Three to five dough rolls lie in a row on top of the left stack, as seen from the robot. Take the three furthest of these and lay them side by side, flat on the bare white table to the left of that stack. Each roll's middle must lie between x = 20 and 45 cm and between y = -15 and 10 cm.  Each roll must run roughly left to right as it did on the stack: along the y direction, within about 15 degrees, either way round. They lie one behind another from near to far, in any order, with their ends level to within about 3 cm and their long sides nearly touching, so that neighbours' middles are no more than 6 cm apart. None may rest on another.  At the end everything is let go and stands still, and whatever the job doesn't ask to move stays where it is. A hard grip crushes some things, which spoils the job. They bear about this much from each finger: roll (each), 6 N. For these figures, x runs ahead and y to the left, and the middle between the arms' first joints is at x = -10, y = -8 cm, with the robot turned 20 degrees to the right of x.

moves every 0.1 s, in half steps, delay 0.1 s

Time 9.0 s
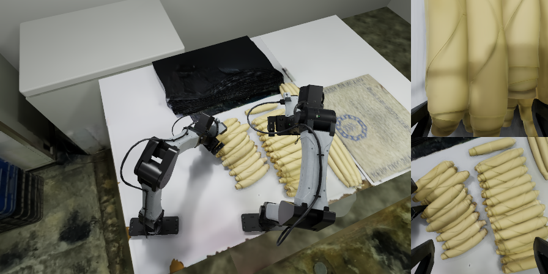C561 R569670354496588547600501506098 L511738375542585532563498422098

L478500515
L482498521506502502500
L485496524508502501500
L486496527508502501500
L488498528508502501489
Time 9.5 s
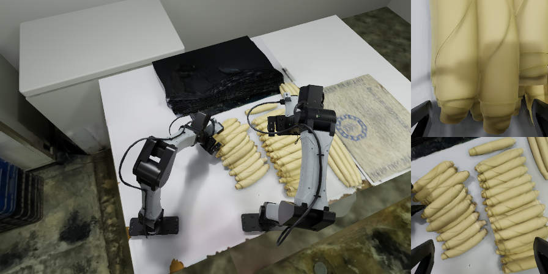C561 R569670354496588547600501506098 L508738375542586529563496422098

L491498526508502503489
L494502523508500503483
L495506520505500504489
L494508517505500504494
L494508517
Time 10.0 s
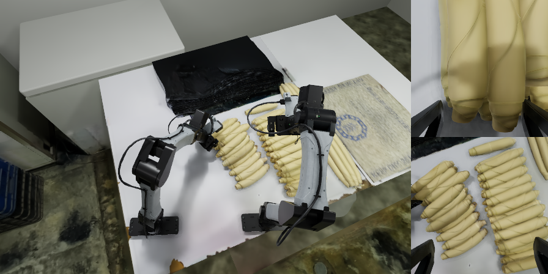C561 R569670354496588547600501506098 L507737377542585530562497422077

L494508517506500502500
L494508517
L497506516
L497502516506498502500
L497500516506498502500
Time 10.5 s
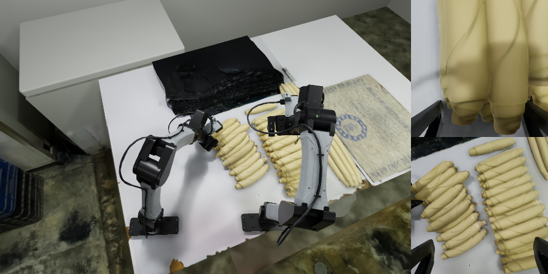C561 R569670354496588547600501506098 L507738377543586529561497421077

L495498515506498502500
L495498513506498502500
L496498511
L496498511
L496498511
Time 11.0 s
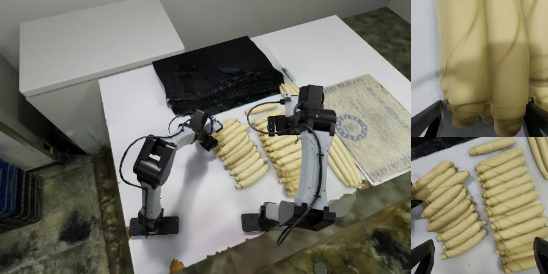C561 R569670354496588547600501506098 L507738378543585530561497420077

L497498509
L497498508
L498498506
L498498506
L498498506
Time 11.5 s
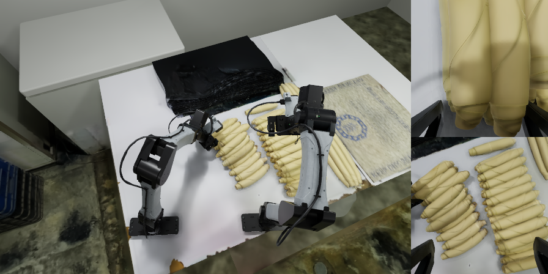C561 R569670354496588547600501506098 L507738378542585531561498421077

L499498504
L499498504
L499498504
L499498504
L499498504
L499498504
L499498504
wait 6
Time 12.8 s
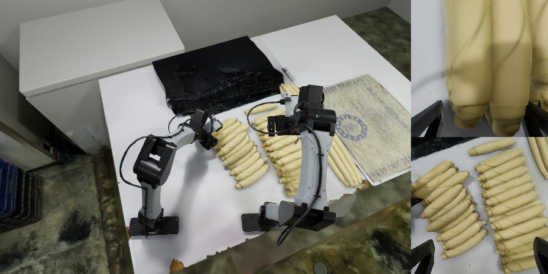C561 R569670354496588547600501506098 L506738379541585532562500421077

L500500500
L497502503
L500500506
L506500508
L511500512
L513502511
L517502506
L518502502
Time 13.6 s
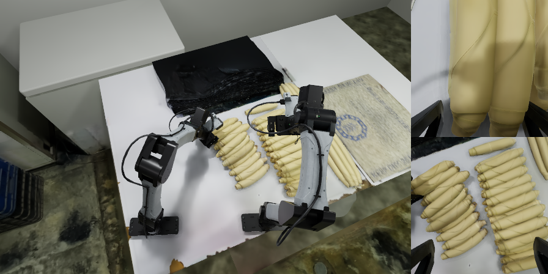C561 R569670354496588547600501506098 L507738383540585534562501422077

L522502497495502496500
L527502497493502495500
L525502490493502495500
L522502485493504495500
L521502478491504495500
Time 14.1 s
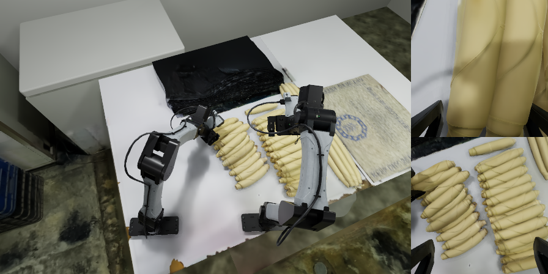C561 R569670354496588547600501506098 L508738386539585535563503423077

L521502478491504495500
L521502478491506495500
L521502478491506495500
L516502480491504495500
L513502481493504495500
L510502482493504495500
L509504482494506498500
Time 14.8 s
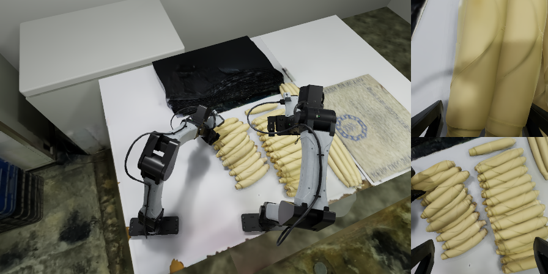C561 R569670354496588547600501506098 L509738386540585535564502423077

L506504483494504498500
L503504486496504501500
L500504489
L497504490
L496504492
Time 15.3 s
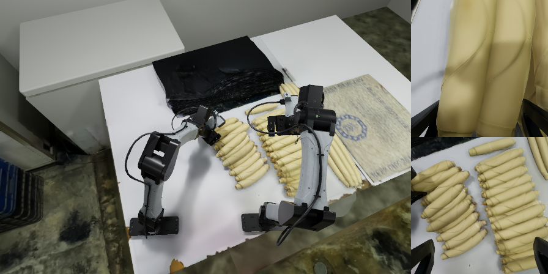C561 R569670354496588547600501506098 L510738385542585534563500422077

L496504494
L498502495
L498502495
L498502495
hold
hold
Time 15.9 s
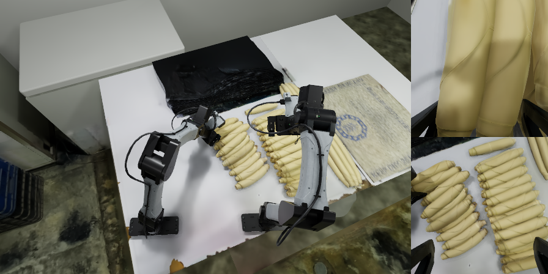C561 R569670354496588547600501506098 L510738384541585533563499422077

L509500505500504500500
L519500511500508500500
L533500520500512500500
L543500528501514498500
L544504531501514498500
L539504527500512500500
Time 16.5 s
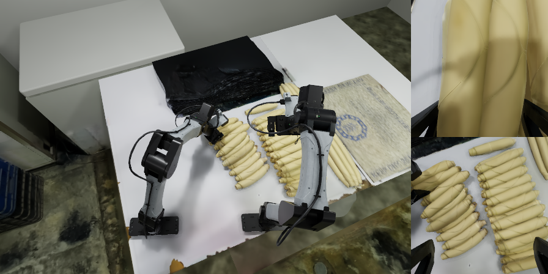C561 R569670354496588547600501506098 L514738387543585530559500419077

L531504521500508500500
L526504518
L522504516
L519506517
L519506519
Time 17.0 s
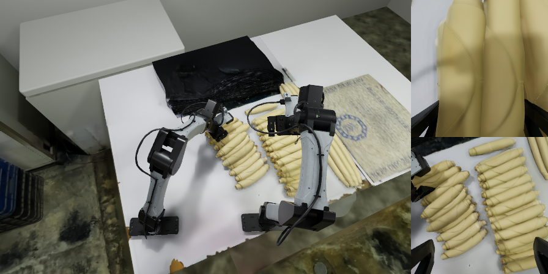C561 R569670354496588547600501506098 L520738390544585528555500416077

L514506515
L515504518
L517504519
L517504519
L512504515
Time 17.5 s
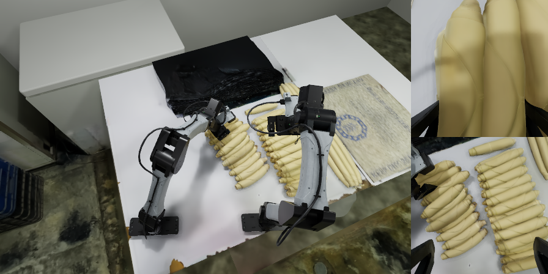C561 R569670354496588547600501506098 L522738391544585528554500416077

L505506510
L502504511
L502504511
L502504511
L503504510
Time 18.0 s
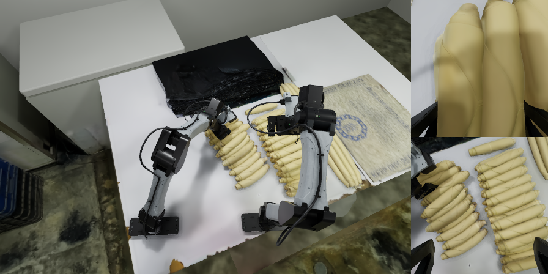C561 R569670354496588547600501506098 L523738392544585528554500416077

L502504507
L500504506
L499504504
L499504504
L499504504
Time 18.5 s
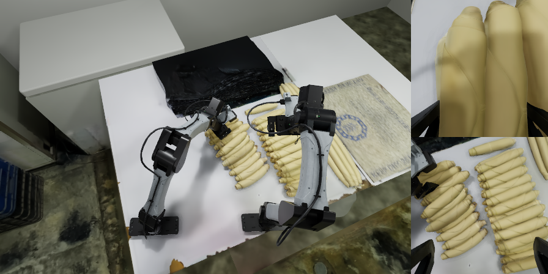C561 R569670354496588547600501506098 L523738393544585528554499416077

L499504504
L499504504
L499502502
L499504502
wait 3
L498502499500502500490
L498502499500502500490
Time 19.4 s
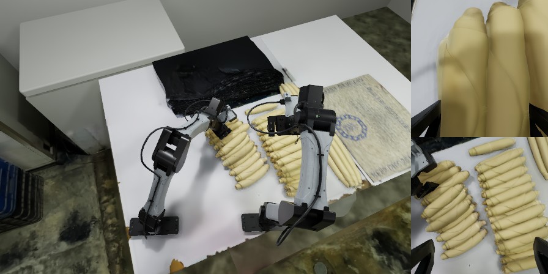C561 R569670354496588547600501506098 L523738393544585529555500416075

L499502496498502499494
L500504494
L500504494
L500502494
L498502493
L498502493
L500504494
L500504494
L500502494
L499502496
L500502494
L499502496
L499502496
L499502496
L500502494
L499502496
L498502495
L498502495497500501506
L499502496497500501506
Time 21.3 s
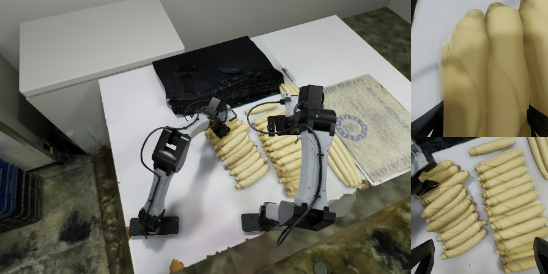C561 R569670354496588547600501506098 L523738394545585529554500416068

L497502497497500501496
L496502501499498502493
L497502501499498502495
hold
hold
